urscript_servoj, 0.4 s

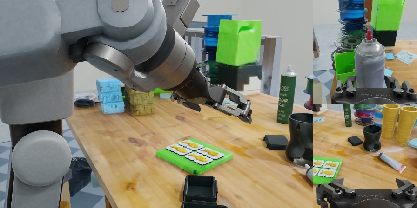R joints -128 50 108 121 50 -34 -52, 302 -450 231, 74 32 -59, 40 -92 -1, 103. L joints 127 -29 -99 -97 -69 23 26, 449 613 240, 89 -8 -44, -9 -100 0, 58. Camera -40 -910 413, 39 88 -27, 91 -41 -1
servoj([-2.2365, 0.8787, 1.8787, 2.1178, 0.8648, -0.5906, -0.9072]) # right
rq_move(0) # right
servoj([2.2204, -0.4981, -1.7312, -1.6924, -1.2081, 0.4065, 0.4607]) # left
rq_move(111) # left

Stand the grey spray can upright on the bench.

servoj([2.2585, -0.4576, -1.9601, -1.7263, -1.2671, 0.5881, 0.4586]) # left
rq_move(214) # left
